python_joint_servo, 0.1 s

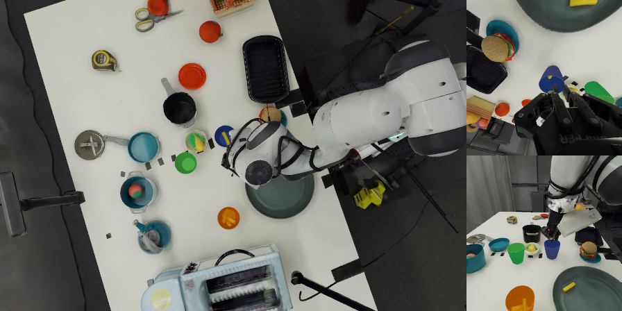R joints 14 18 -17 -131 -34 152 81, 548 -76 131, 10 -36 -93, 81 58 -14, 19. Camera 586 53 1369, -3 -8 -100, -95 32 0
arm.servo_j([0.238, 0.322, -0.298, -2.287, -0.599, 2.662, 1.422])
arm.gripper.move(0.019)

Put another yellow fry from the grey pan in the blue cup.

arm.servo_j([0.062, 0.248, -0.104, -2.407, -0.423, 2.773, 0.746])
